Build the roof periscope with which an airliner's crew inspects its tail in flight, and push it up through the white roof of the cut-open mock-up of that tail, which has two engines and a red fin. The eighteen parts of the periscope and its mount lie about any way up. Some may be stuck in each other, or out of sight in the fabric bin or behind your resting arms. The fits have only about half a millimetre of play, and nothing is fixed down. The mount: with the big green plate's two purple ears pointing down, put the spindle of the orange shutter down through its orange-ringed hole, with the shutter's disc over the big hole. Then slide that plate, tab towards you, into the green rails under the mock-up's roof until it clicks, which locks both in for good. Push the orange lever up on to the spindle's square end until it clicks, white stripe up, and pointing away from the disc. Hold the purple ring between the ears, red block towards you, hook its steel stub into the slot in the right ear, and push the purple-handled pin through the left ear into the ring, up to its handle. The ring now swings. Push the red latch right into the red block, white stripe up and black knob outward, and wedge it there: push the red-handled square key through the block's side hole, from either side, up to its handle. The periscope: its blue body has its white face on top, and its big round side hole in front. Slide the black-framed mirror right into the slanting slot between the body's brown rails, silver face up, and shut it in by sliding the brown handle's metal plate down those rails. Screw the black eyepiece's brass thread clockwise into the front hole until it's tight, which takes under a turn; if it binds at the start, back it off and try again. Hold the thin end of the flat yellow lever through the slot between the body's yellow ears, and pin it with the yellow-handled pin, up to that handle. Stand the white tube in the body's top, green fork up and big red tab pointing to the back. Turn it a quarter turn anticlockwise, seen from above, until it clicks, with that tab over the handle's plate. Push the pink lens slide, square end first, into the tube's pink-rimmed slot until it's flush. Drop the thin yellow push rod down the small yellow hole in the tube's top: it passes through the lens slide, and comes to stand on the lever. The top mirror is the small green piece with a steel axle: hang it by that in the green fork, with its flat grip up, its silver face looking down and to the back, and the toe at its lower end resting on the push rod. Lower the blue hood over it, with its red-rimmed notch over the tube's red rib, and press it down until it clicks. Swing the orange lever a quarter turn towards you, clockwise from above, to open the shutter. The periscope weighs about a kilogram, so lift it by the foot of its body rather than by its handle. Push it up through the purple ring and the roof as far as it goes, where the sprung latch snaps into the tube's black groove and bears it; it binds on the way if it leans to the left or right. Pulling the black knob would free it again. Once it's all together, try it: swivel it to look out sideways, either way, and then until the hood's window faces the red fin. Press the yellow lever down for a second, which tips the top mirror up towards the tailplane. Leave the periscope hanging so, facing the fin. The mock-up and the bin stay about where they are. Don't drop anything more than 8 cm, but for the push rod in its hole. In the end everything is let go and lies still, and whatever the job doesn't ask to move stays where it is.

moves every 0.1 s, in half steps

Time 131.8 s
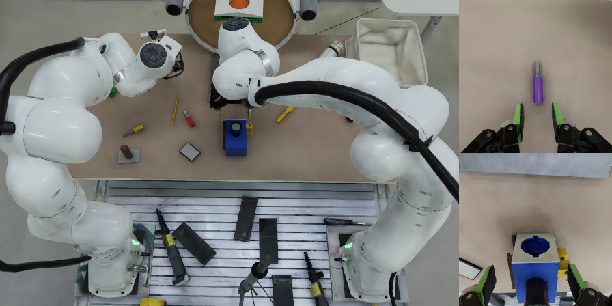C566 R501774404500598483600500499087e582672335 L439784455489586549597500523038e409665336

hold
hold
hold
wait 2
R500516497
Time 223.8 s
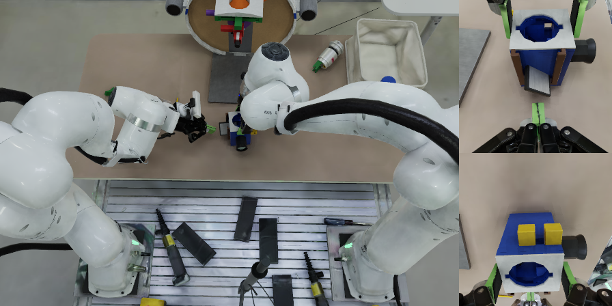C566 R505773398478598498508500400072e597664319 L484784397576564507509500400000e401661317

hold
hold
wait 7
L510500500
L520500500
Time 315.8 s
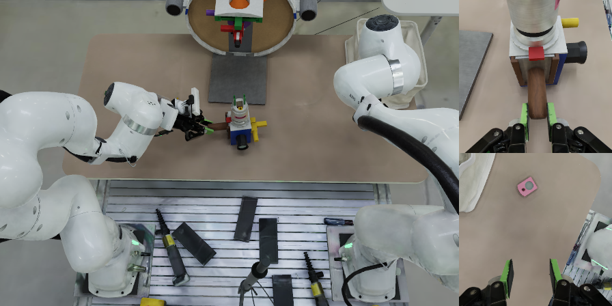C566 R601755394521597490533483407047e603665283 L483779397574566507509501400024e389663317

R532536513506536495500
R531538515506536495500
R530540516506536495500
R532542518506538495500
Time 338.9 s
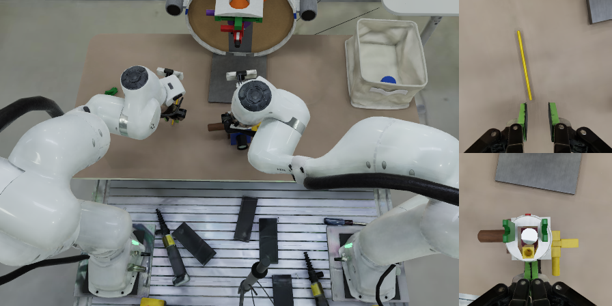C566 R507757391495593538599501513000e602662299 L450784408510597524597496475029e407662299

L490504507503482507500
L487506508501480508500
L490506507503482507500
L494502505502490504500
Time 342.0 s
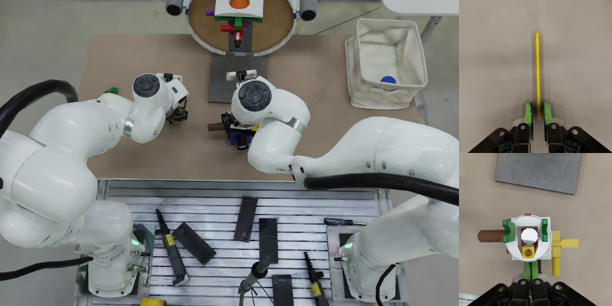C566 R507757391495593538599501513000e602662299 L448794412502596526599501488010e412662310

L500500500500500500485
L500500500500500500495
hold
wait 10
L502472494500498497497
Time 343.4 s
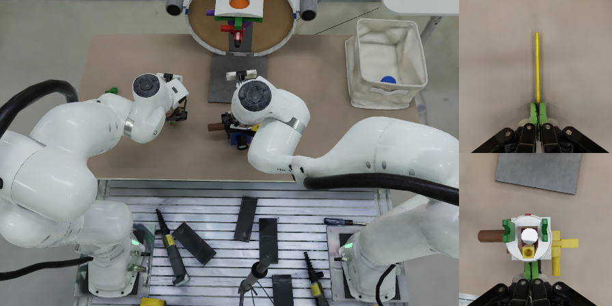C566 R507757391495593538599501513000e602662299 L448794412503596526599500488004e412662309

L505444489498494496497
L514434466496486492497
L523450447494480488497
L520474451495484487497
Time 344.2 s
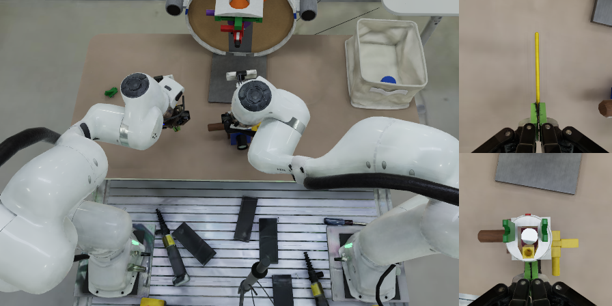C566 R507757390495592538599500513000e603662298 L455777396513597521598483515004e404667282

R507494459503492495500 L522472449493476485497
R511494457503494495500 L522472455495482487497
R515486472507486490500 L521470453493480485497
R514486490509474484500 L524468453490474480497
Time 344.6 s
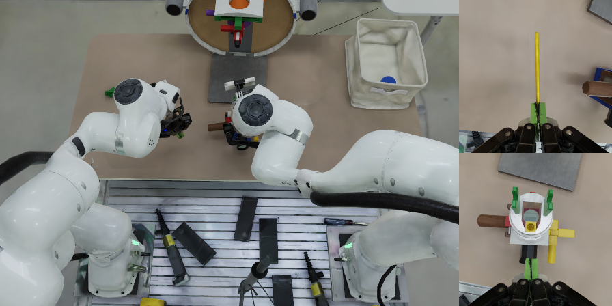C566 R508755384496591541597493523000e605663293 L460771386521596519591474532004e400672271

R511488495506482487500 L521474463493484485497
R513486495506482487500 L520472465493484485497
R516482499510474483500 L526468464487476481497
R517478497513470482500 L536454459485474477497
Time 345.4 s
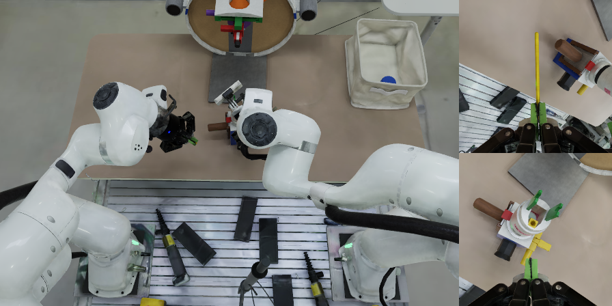C566 R513748384499584555576465555000e611664286 L472754373545588513563458566004e391682257

R517480500511468481500 L536456484483476476497e499514484
R517478500513470482500 L536456491481476474497e503510490
R517478500513470482500 L535456493483478473497
R517480497513470482500 L533458499483478473497
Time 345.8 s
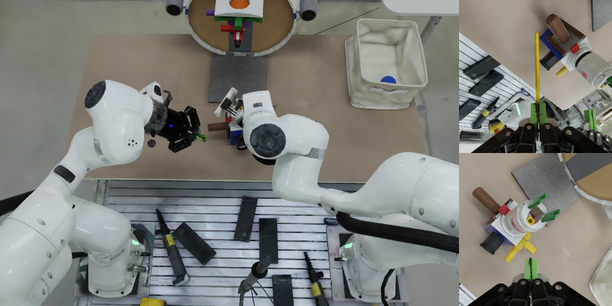C566 R516743384497578562556450566000e615666282 L480745371559580510542458581004e390684256

R516480499513470482500 L533456502483478473497
R516480499513468482500 L536454508481480474497
R516480499511468481500 L536454511480480473497
R517480500511470481500 L538456522480482473497
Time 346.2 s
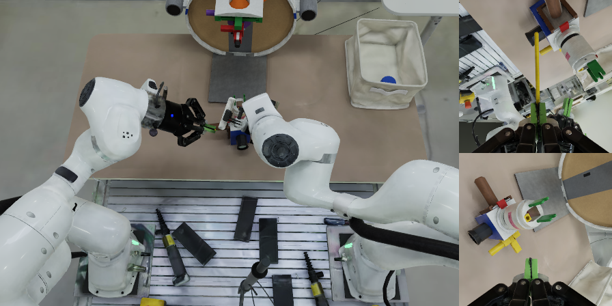C566 R519739385492573568531437571000e621668278 L487735373573568510521464591004e389682258

R517480500513470482500 L537458527481482472497
R516480499513470482500 L537456534479484471497
R517480500513470482500 L537454538479486471497
R510490500505482489500 L537456548478488472497
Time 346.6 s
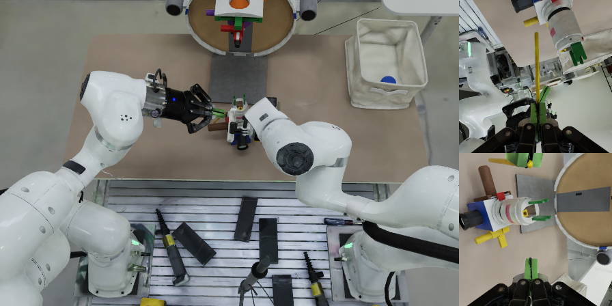C566 R521735385487568572508428569000e626670276 L494726380584553510504476597004e390676265

R506498499501494498500 L537458551478488472497
L524474535487494481497
L523474533488494482497
L525470537483492478497
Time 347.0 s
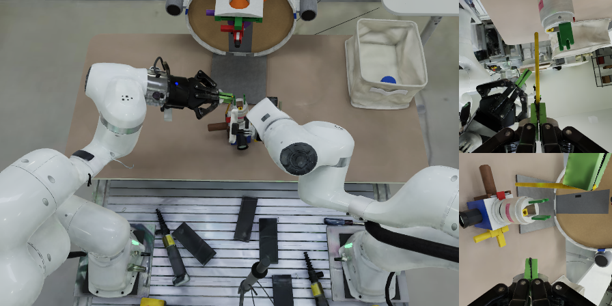C566 R522735385486568572507428569000e627670276 L499719388591540510495488599004e392671275

L525474537487494481497
L523490536489494485497
L518494530489494485497
L521498529489494485497
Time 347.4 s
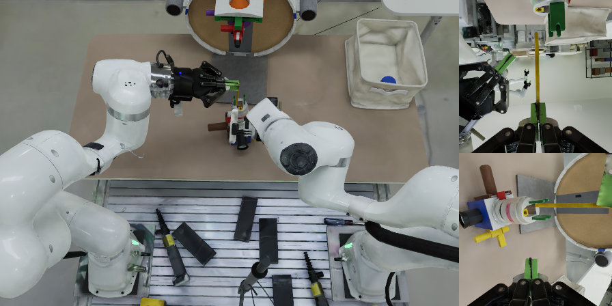C566 R522735385486568572507428569000e627670276 L504716395595529511489499599004e394667282

L512500518494498491497
L504508505
L500516497
L501520498
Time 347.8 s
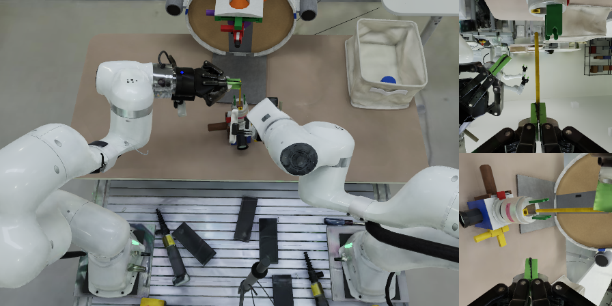C566 R522735385486568572507428569000e627670276 L505718396596527511489500599004e395666285

L502518501
L500516503
L502516501
L500516500
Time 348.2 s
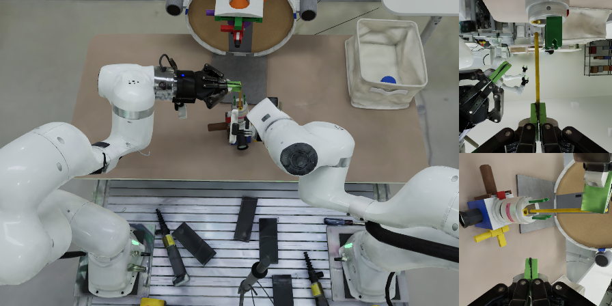C566 R522735385486568572507428569000e627670276 L505721396596527511489500599004e395665287

L502510501
L500506500
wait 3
L502504501
L503508500500498500497
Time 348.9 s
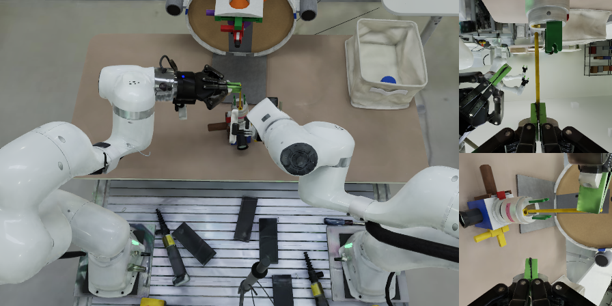C566 R522735385486568572507428569000e627670276 L505722396596527511489500599004e396665287

L503510500
L501510498
L500508500
L499510502
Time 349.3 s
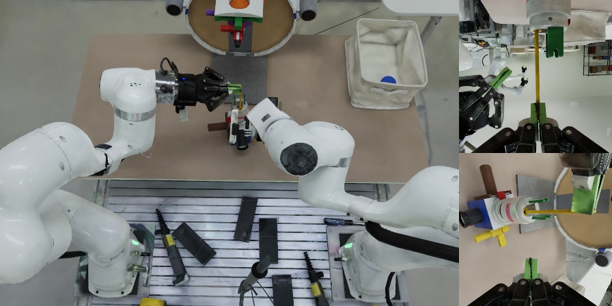C566 R522735385486568572507428569000e627670276 L505724396596527511488500599004e396665288

L499514502
L502514501
L502516501
L500516500
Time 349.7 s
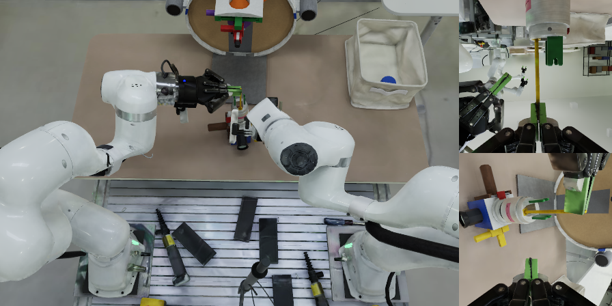C566 R522735385486568572507428569000e627670276 L505726396596527511488500599004e396665289

L500512500
L500506500
hold
hold
hold
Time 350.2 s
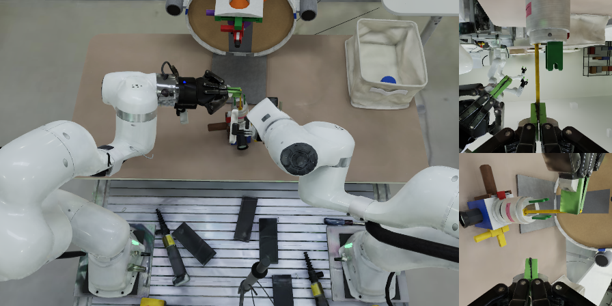C566 R522735385486568572507428569000e627670276 L505727396596527511488500599004e396664289

L502502501500500500516
L500500500500500500516
L500500500500500500513
hold
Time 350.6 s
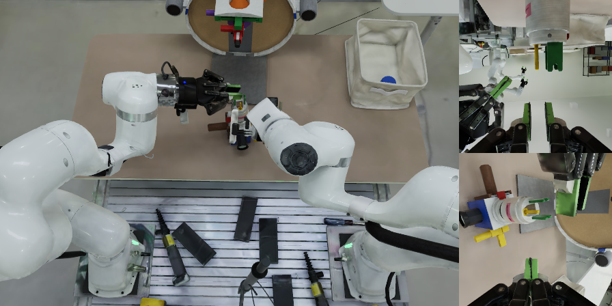C566 R522735385486568572507428569000e627670276 L505728396596527512488500599019e397664289

hold
hold
hold
hold
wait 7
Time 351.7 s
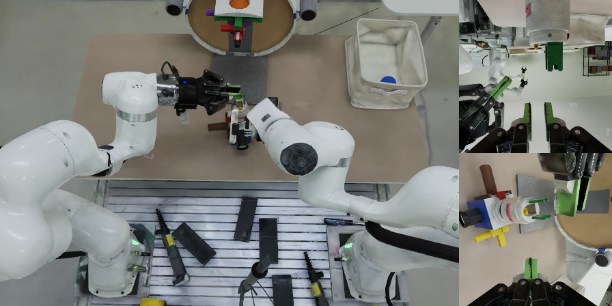C566 R522735385486568572507428569000e627670275 L505728396596527512488500599019e397664289

R528498513497512500540
R556498525497522500540
R570494533497526500540
R565498529496526502540 L484496498
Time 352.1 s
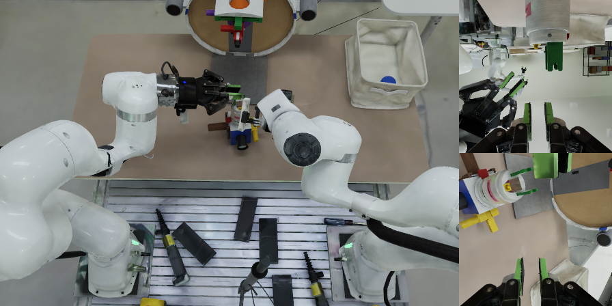C566 R533734389497570571518430569025e628671273 L505728396596527512488500599019e396665289

R565500529494528501540 L470492498
R561498529496526502540 L461490497
R558498529496528502531 L455504515499496502510
R561502529496530499522 L447516533499492504510
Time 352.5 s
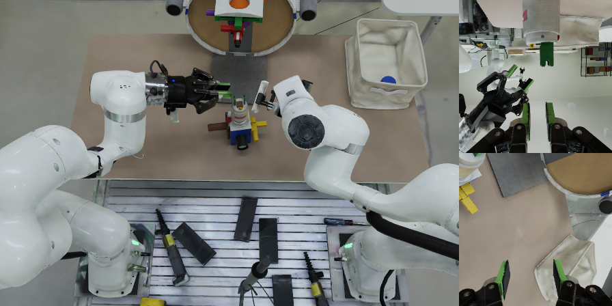C566 R544735394508572569531433567056e627672272 L498726397595527513487500599022e395666285

R550500526496526499513 L452518537499492504507
R539502525496522499500 L459520537499494504500
R540502523496522499500 L459524544499492504500
R544504524496526499500 L450528553499490504500
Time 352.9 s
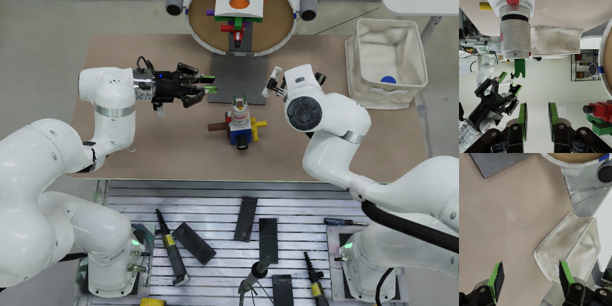C566 R556735399522575562544435562070e622670273 L486732406593531520479500598029e396665288

R524500517497516500500 L470518532499494502500
R526502519496516499500 L470520528499494502500
R534504522496522499500 L460524535499492504500
R545504530496526499500 L446530548501490506500
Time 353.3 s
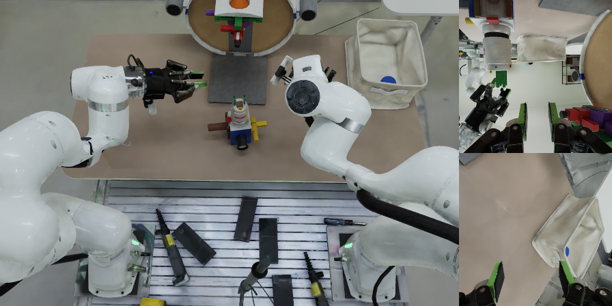C566 R563736403531577556553437557070e619669275 L478736414591534525473501596029e397664291

R524502522497516500500 L468518531500494503500
R526502519498516503500 L467518528499494502500
R535504523498522506500 L456526530499492504500
R547506534497524505500 L441534541498490506500
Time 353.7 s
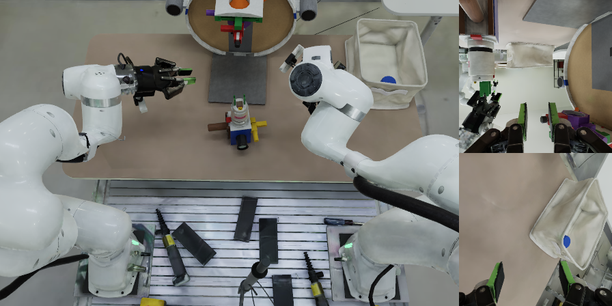C566 R570737406536578551561439551070e616667278 L471740419589536529468501595029e398663294

R527504524498516503500 L466520527499494504500
R525502520498516506500 L465518524499494504500
R535502523499520509500 L454526526499492504500
R549504535497524508500 L437536534498490506500
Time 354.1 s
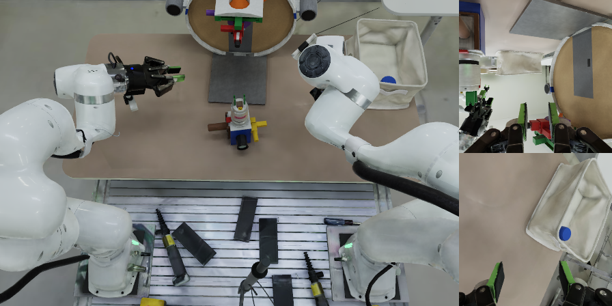C566 R578738411539582543571444542070e614666282 L460746426585539535462500592029e399662298

R527504527498514506500 L462524522
R525504523500514507500 L463518521498496503500
R539504525500520510500 L452524522498494503500
R553506535497524510500 L433536528498490506500
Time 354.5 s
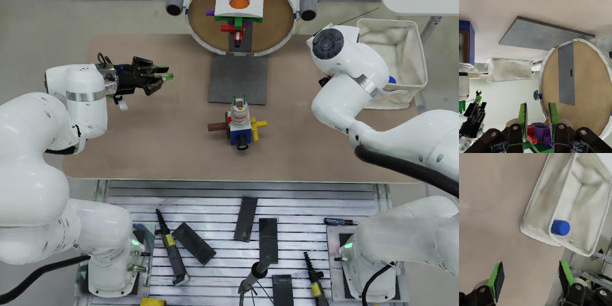C566 R586739416539584537580449532070e612664286 L450751430582542538457501590029e400662303

R526504529497514508500 L463522518500494503500
R526504526497514508500 L464522513499494504500
R540504526497518510500 L450526516497492505500
R557508538495522511500 L432536520497492505500
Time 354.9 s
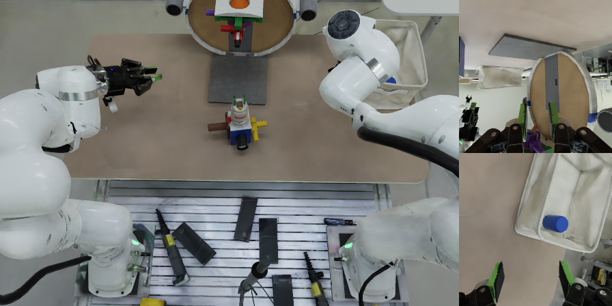C566 R594740421537588530587455523070e611663291 L440756433578546542452501588029e400661306

R532506530497514508500 L460522515
R529506525495514507500 L461522514499496504500
R541506525494518508500 L449528513498492506500
R561510539492522511500 L432536513497490508500
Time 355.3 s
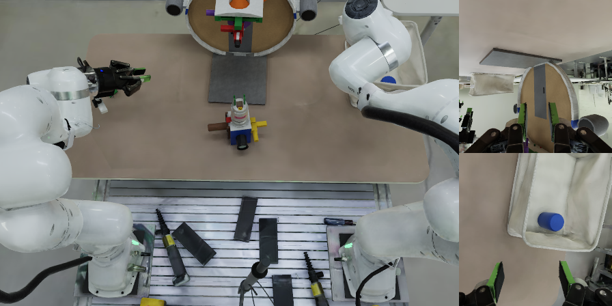C566 R601741425535591523591461515070e610662297 L431760436575548545448500586029e399661309

R537508531495514507500 L458526507498496503500
R531508525495514507500 L461522507498496503500
R540510523493518510500 L448528507498492503500
R561516536489522512500 L429538506498490506500
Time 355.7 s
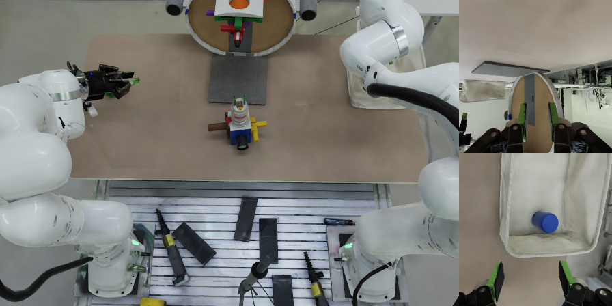C566 R611743431531594513595469503070e610662305 L419766437571552548443501582029e399661313

R540512531493512507500 L458524504499496504500
R528514520496512509500 L460522504497496505500
R534518514496516512500 L447528502497494505500
R555528522494520515500 L430538499495492507500
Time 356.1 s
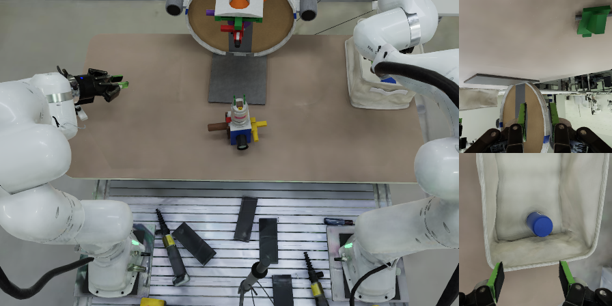C566 R619747435524597506597476494070e610662313 L408772437567555550439500580029e398662317

R533522523496512509500 L457524499
R522526513497512510500 L460520498498496503500
R527536504497516515500 L447528494497494505500
R540548506497518518500 L433538491495492507500
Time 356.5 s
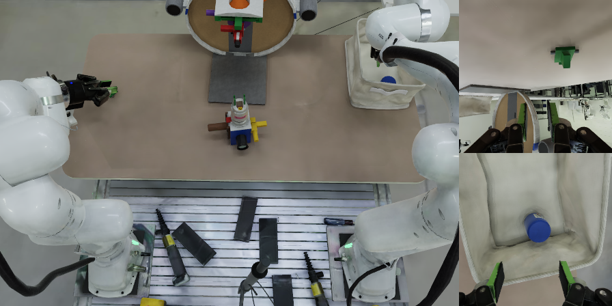C566 R624752436516599501598484485070e611663319 L399776436563558552436500577029e397662320

R529536511499510512500 L458524497498496503500
R514526505501508508500 L470518498498498503500
R513524499500508510500 L468518497498496503500
R520530500500508510500 L463520496
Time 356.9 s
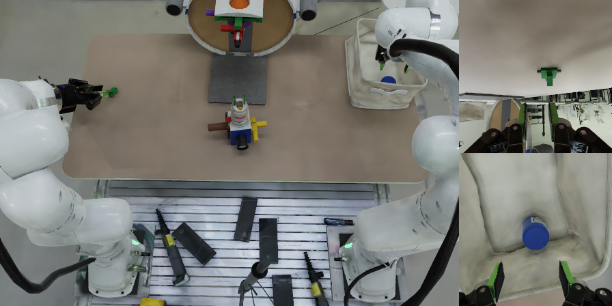C566 R628759437508600500597492478070e612663322 L391780435560560553434501575029e395662323

R515526503500506507500 L475516497499498502500
R509518504501506506500 L481512499498498503500
R509516504502504504500 L483510500
R510514503500504503500 L484510498
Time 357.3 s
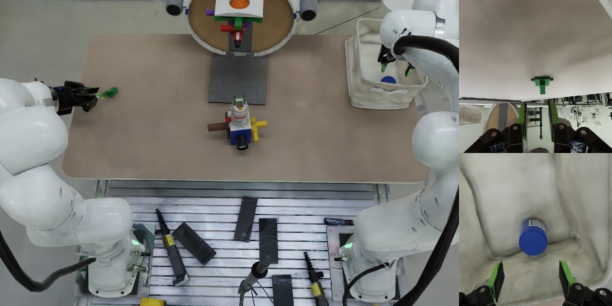C566 R631763437503600500597497474070e612664324 L386783434558562553432500574029e395663324

R508514503500504503500 L486510500
R508514503499504504500 L486510500499498502500
R510512503499504504500 L486508500
R509510501 L490506500
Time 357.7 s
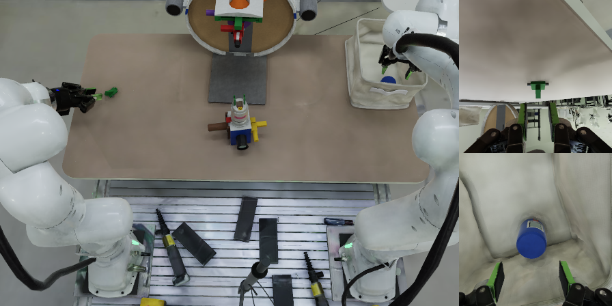C566 R632765437500600499596500472070e613664325 L384784434557562553431500573029e394663325

R505504503 L496506499
R502502504
R502502504
R502502504
R503502502
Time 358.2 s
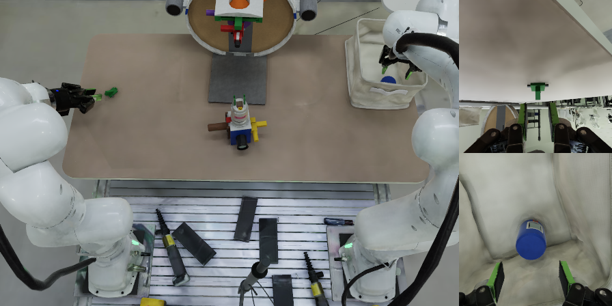C566 R632765437500600499596500472070e613664325 L383785434557562553432500573029e394663326

hold
hold
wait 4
L509508509
L517516514
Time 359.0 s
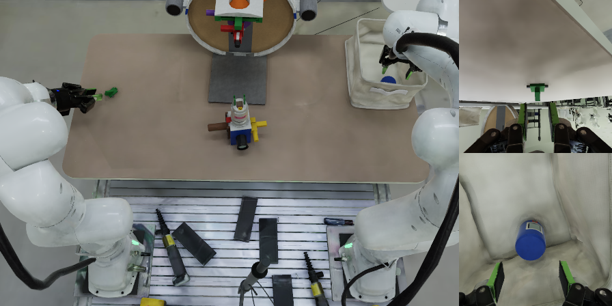C566 R632766437500600499596500472070e613664325 L384785434557562553432500573029e394663326

L520520519
L511512513
L506506509502498501500
L505508506
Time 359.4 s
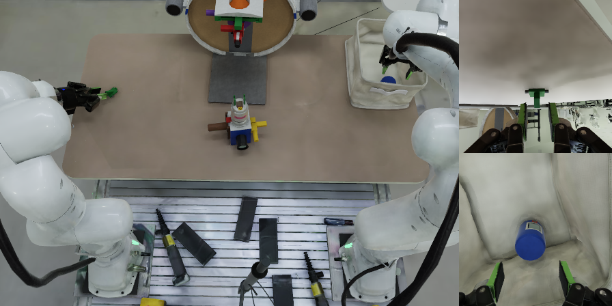C566 R632766437500600499596500472070e613664325 L386788437557562554431500573029e395664330

L510512507
L508510506
L505506506
L507508507
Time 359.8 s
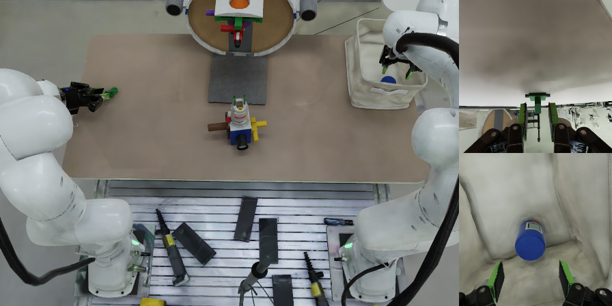C566 R632766437500600499596500472070e613664325 L388790438557562554431500573029e395664332

L509510509
L505506506
hold
hold
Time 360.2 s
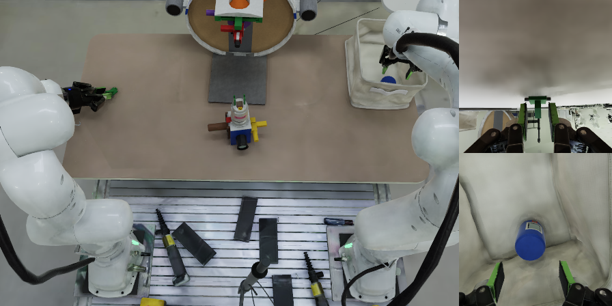C566 R632766437500600499596500472070e613664325 L389791439557562554431500573029e395665334

hold
L498498499500498500472
L500498497500498500472
L501500498498500499475
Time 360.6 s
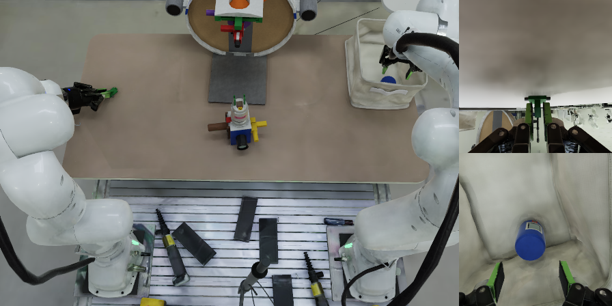C566 R632766437500600499596500472070e613664325 L389791439556562554431500572011e395665333

L500500500498500499486
L499500502500500500493
L500502500500500500493
L502502501500500500493
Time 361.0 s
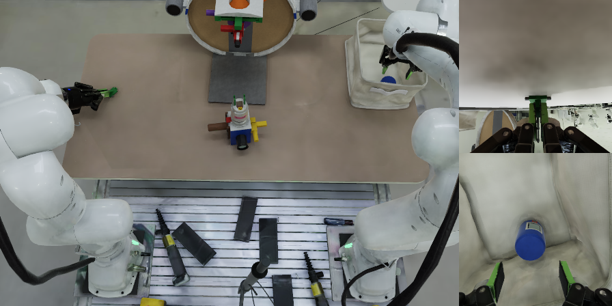C566 R632766437500600499596500472070e613664325 L389791439556562554431500572007e395665333

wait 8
L505474496499504502493
L512446494500508503493
L534434487504520505493
L553448477505530506493
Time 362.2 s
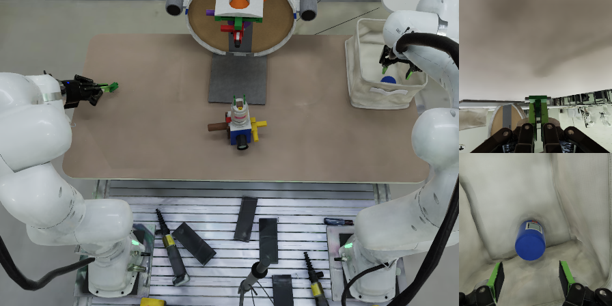C566 R632766437500600499596500472070e613664325 L394782438560563549439496579008e396663326

L563468474503536507493
L559464479504536508493
L559462476504536508493
L560466474504536508493
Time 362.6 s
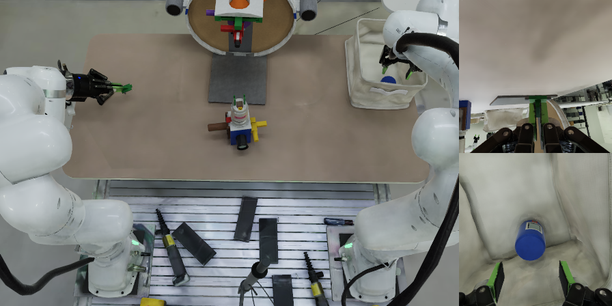C566 R632766437500600499596500472070e613664325 L407775433567565534462490592008e397662320

L560464474506538509493
L561458477506538509493
L561452477505536511493
L561450477504534512493
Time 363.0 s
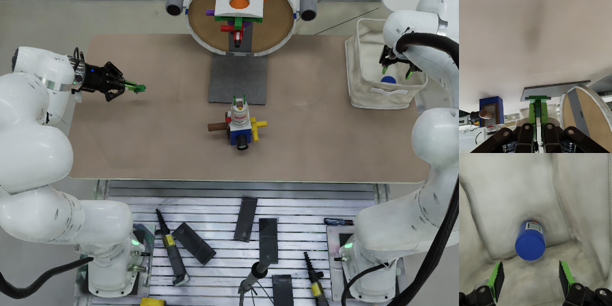C566 R632766437500600499596500472070e613664325 L420767429570569518490484598008e399661316

L560446474504534512493
L560444474505536511493
L561438477505536511493
L561436477505534513493
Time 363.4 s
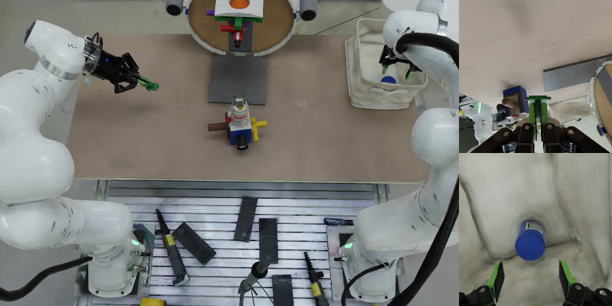C566 R632766437500600499596500472070e613664325 L434755424567575503518480596008e400661311

L561432477504534515493
L562430475505534513493
L559428479505534513493
L559426479506534516493
